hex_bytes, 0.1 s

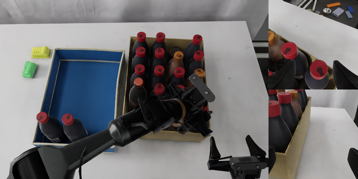R 290 699 190, -4 26 97, 100 -2 5, 100. L 196 626 273, 67 64 38, 49 0 -87, 53. Camera 865, 1 89 46, 100 -1 0

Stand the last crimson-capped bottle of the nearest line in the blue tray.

800800800800800800000804803806800800800752
